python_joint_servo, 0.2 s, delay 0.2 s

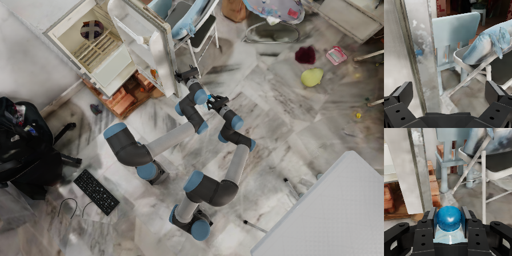R joints -163 -57 84 -162 -36 -39, 622 289 617, 16 89 -42, 98 -18 -1, 28. L joints -190 -86 101 -133 -25 -60, 599 509 741, 34 86 -38, 93 -37 0, 85. Camera 162 -10 1843, 18 18 -97, 71 -70 0
right.servo_j([-2.838, -1.002, 1.472, -2.823, -0.634, -0.678])
right.gripper.move(0.028)
left.servo_j([-3.308, -1.496, 1.770, -2.318, -0.438, -1.055])
left.gripper.move(0.085)

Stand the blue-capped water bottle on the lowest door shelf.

right.gripper.move(0.000)
left.servo_j([-3.328, -1.710, 2.320, -3.224, -0.919, -0.327])
